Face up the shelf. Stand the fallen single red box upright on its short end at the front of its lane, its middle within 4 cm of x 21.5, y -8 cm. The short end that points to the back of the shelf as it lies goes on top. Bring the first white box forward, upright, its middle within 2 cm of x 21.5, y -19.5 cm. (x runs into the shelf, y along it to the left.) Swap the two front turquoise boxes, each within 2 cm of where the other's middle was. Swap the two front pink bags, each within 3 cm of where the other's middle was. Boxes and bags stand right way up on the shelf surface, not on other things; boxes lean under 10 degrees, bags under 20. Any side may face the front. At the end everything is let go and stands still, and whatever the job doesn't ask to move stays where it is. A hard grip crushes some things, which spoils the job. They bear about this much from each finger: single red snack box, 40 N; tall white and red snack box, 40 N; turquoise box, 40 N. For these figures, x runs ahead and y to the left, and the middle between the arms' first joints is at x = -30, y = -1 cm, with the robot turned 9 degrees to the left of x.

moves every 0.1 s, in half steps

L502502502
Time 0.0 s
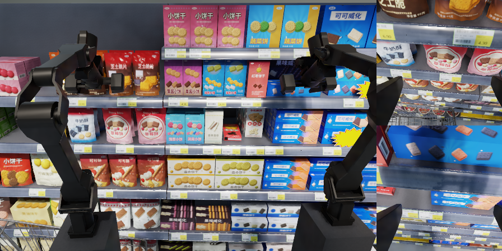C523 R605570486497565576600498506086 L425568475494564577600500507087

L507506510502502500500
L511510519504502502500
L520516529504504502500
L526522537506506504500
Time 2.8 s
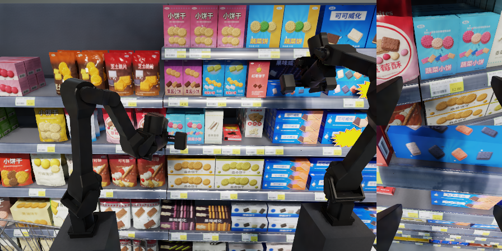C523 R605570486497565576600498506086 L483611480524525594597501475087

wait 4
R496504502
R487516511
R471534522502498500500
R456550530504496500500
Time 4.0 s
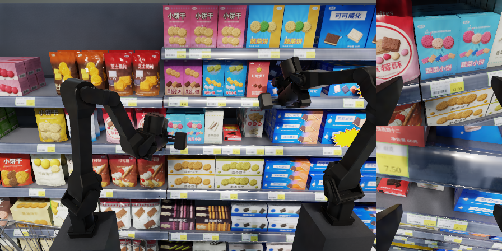C523 R586590494494562579599497511086 L483611480524525594597501475087

R416590496508494502500
R419588484508494504500
R427582474508494504500
R436572465508494504500
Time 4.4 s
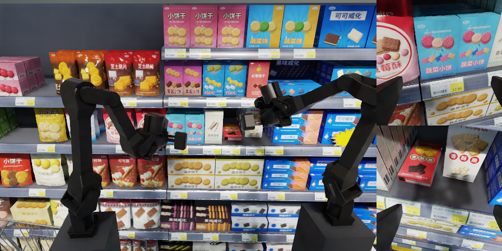C523 R571607490489557582599497515086 L483611480524525594597501475087

R448562463506496504500
R460548464506496504500
R474536471
R487520483
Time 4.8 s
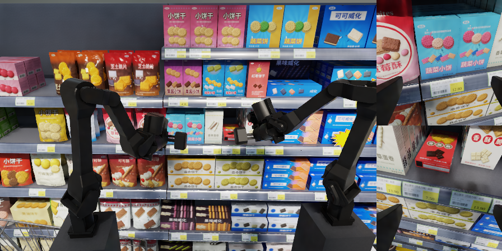C523 R564615483486553583598498518086 L483611480524525594597501475087

R496506494
hold
hold
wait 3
R496502506502498502500
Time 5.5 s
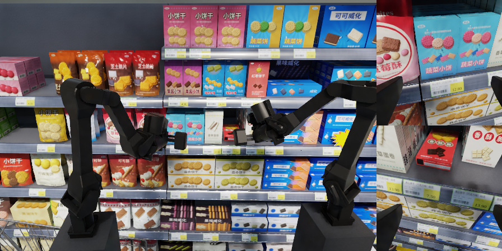C523 R563616483486553584598498517086 L483611480524525594597501475087

R487502529
R481504561504500502500
R477510587508502502500
R475518603510502501500
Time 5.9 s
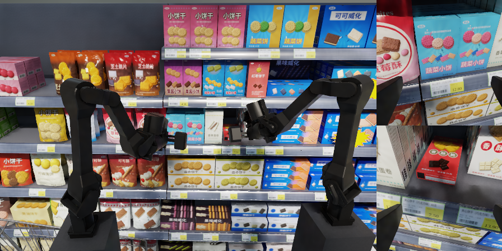C523 R560618496486550585599499517086 L483611480524525594597501475087

R480530609510500501500
R488538607510500501500
R493542594510500501500
R500534574508502502500
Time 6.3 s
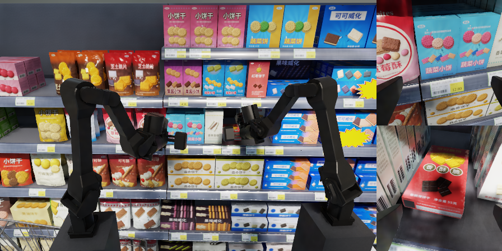C523 R558626514486545588599499517086 L483611480524525594597501475087

R502522546506502500500
R501512520
R498502504
hold
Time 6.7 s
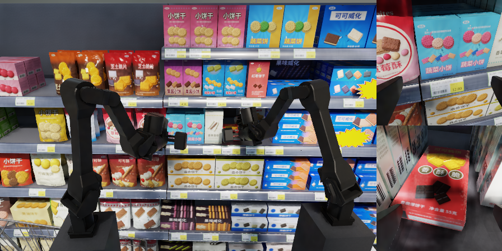C523 R558629520486543589599499516086 L483611480524525594597501475087

hold
hold
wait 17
R503500512
R503500524
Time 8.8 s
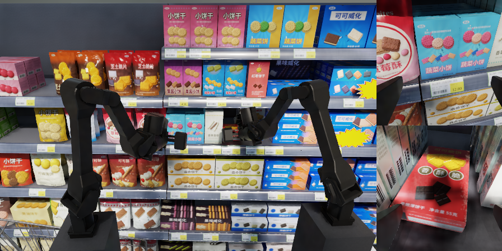C523 R558629521486543589599499516086 L483611480524525594597501475087

R506498532
R503502528
R501504516
R498510506
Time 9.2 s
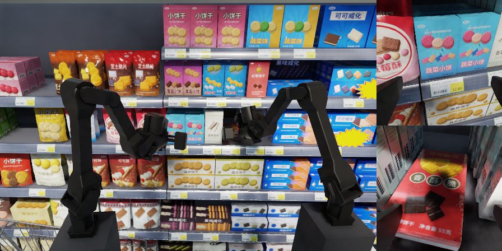C523 R559630525486543589599499516086 L483611480524525594597501475087

R500514502
R498510500
R505506490498498500500
R513506477496500498500
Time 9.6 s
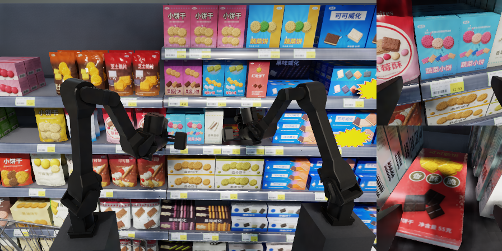C523 R560630524486543589599499516086 L483611480524525594597501475087

R511506473494500498500
R511504475494500498500
R513506473494500498500
R513504475496500500500
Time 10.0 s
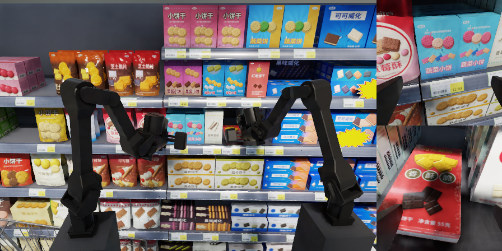C523 R562630520487545588599499516086 L483611480524525594597501475087

R511506477494500498500
R509504480
R509502480496498498500
R509504482
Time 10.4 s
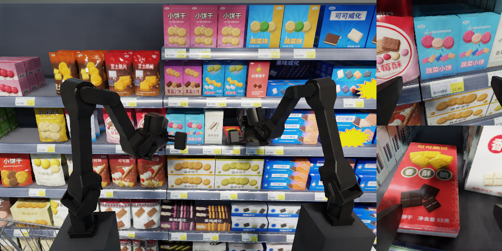C523 R564630515487548587599499516086 L483611480524525594597501475087

R506500492496502504500
R502498496497506510500
R502496500497508512500
R500496500497506514500
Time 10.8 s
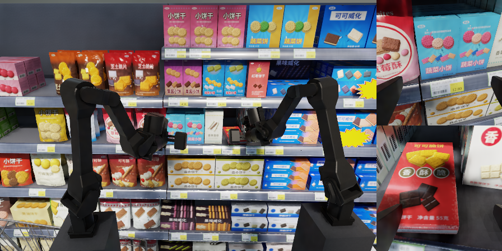C523 R565630514487549586599505512086 L483611480524525594597501475087

R496496504498504508500
R490496507
R488498507500502500500
R490500507
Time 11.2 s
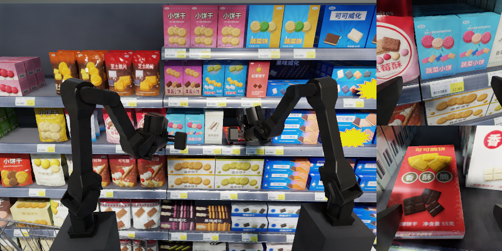C523 R563630515487549586599508511086 L483611480524525594597501475087

R492502506
R492502504500502500500
R492500506
R492500504500504500500
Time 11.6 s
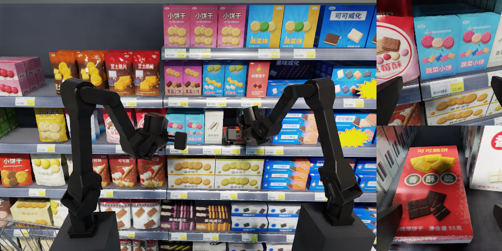C523 R561630516488549586599507509086 L483611480524525594597501475087

R492500504
R492498506
R492500506
R490500507500502500500
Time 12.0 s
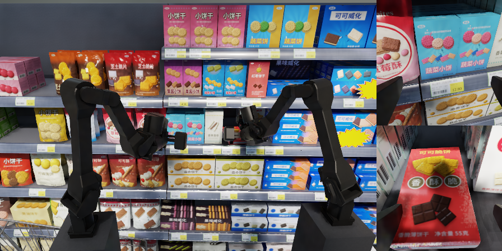C523 R560630517490549587599507508086 L483611480524525594597501475087

R490500505
R494500504
R496500502
hold
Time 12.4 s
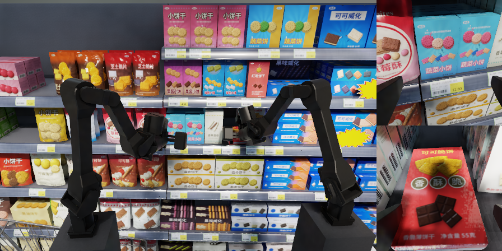C523 R559630518490549587599507507086 L483611480524525594597501475087

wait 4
R496502500500502500500
R488500501500504500500
R488500501
R490498503
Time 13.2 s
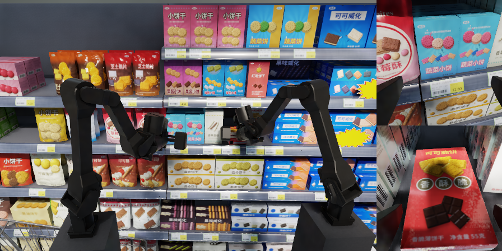C523 R557630518492549587600507506086 L483611480524525594597501475087

R490500503
R488500501500502500500
R494500500
R500502500
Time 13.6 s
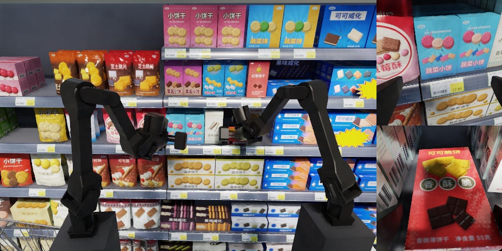C523 R556630518493549587600507504086 L483611480524525594597501475087

R500504500
R500506500502498498500
R500508500502498496500
R500508500500498494500
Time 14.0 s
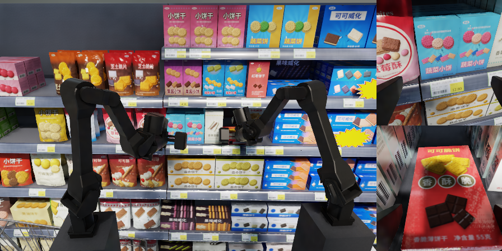C523 R556632518493549587600506505086 L483611480524525594597501475087

R500508500500496492500
R500508500502496494500
R500508500502496494500
R500510500
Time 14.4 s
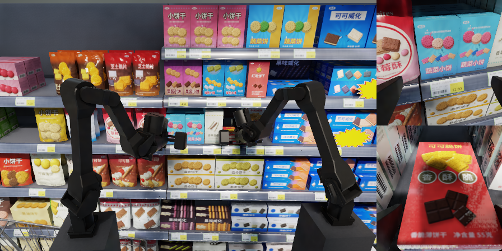C523 R556633518493549587600501508086 L483611480524525594597501475087

R500510500500496494500
R504510500500498494500
R500506498
R498502498
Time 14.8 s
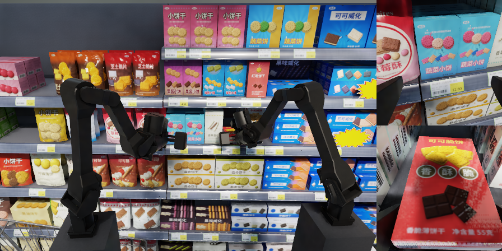C523 R556635518493549587600498509086 L483611480524525594597501475087

hold
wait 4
R500500500500500500495
R500500500500500500495
R500498500500500500492
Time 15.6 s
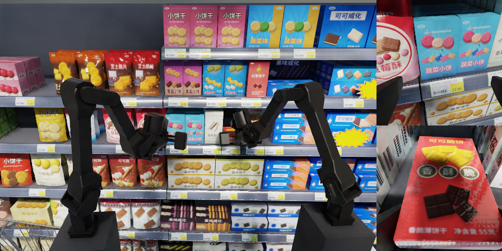C523 R556635518493549587600498509080 L483611480524525594597501475087

R498500500500498500492
R500500500500500500495
R500500500500500500492
R502498500500500500492
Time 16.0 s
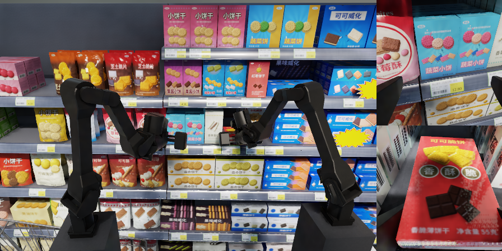C523 R556635518493549587600498509076 L483611480524525594597501475087

R500500500500500500495
R502500500500500500492
R500500500500500500495
R502502500500500500495
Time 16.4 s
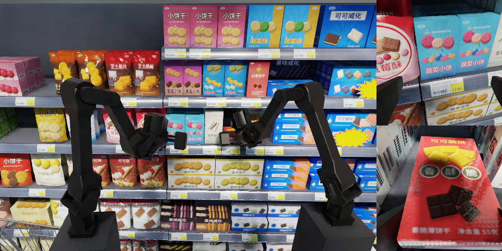C523 R556635518493549587600498509075 L483611480524525594597501475087

R500498502502500500506
hold
R500496498
R498490496
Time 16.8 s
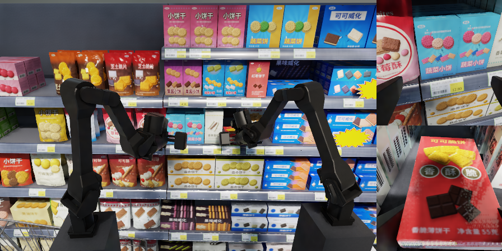C523 R556634518493549587600498509075 L483611480524525594597501475087

R500490492
R501494488
R503500488
R503500490
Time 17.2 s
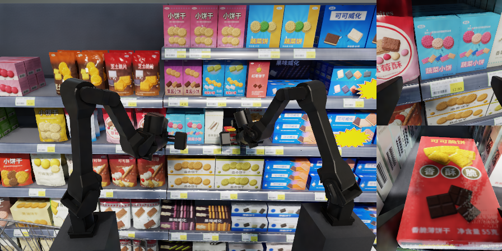C523 R557634516493549587600498509075 L483611480524525594597501475087

R502498492
R501498490
R501498490
R502500492
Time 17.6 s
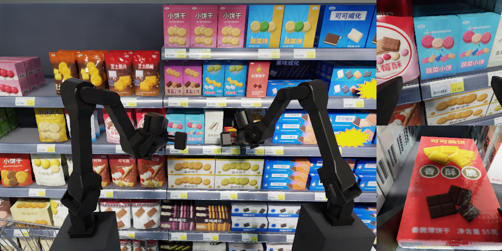C523 R557633514493549587600498510075 L483611480524525594597501475087

R502498492
R504498492
R501498490
R501498490
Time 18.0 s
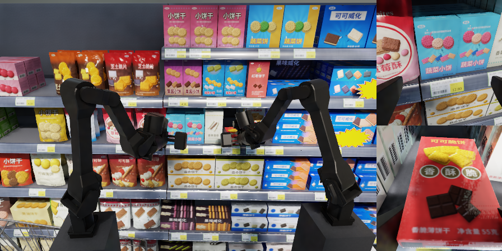C523 R557633513493549587600498509075 L483611480524525594597501475087

R502500492
R504500494
R502500496
R502498498
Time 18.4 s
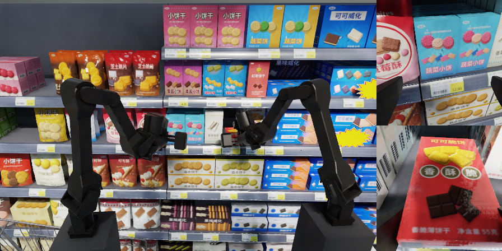C523 R558633511493549587600498510075 L483611480524525594597501475087

hold
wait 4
R500496498
R503484490500496500500
R511470479500490502500
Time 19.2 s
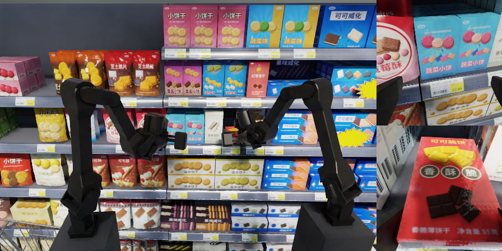C523 R558630510491549587599498511075 L483611480524525594597501475087

R516456467500486502500
R520448455502484502500
R521444445504482502500
R525446435504478504500
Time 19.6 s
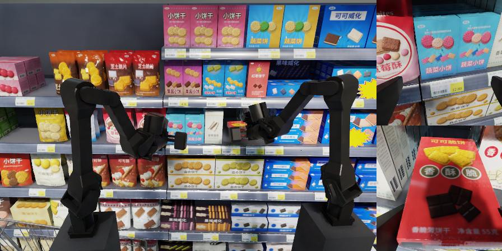C523 R562620501480547586598500522075 L483611480524525594597501475087

R528450426504476504500
R526456421506476502500
R524466419506476502500
R522476421508478502500
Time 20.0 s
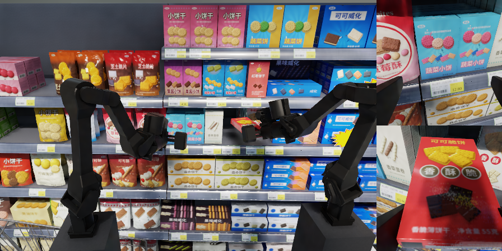C523 R567611485465543583593502538075 L483611480524525594597501475087

R520486425508480502500
R515492433508482502500
R511498443506484502500
R506500460504488502500
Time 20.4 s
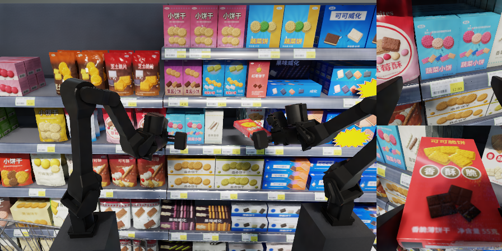C523 R569609474456539581588501547075 L483611480524525594597501475087

R503502476502492500500
R501500490
hold
hold
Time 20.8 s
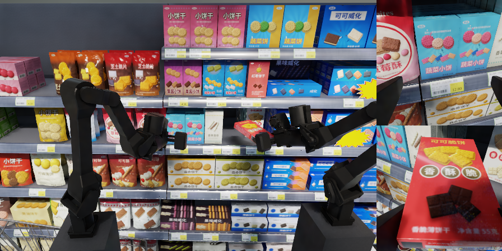C523 R570610471453538580586501550075 L483611480524525594597501475087

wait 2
L504500500500500496500
L514500503499504490500
L530496504497506482500
L546492508495510472500
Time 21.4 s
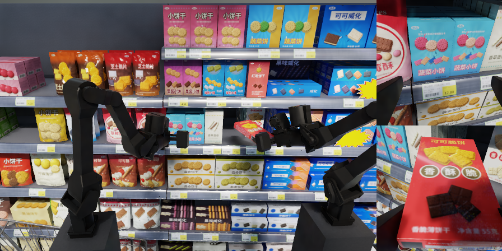C523 R570610471453538580586501550075 L487610481528524593596492473087

L560492507492514466500
L570494506488518461500
L580492506486520455500
L588490503481522451500
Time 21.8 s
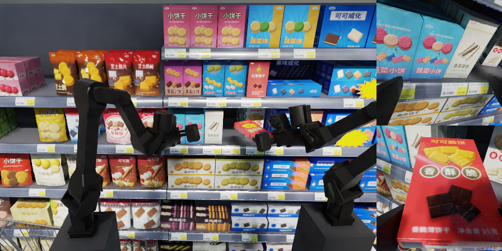C523 R570609471453538580586501550075 L502609482544522587586463465087

L592490499477524449500
L596490495475524449500
L596492491471526451500
L595494485469528452500
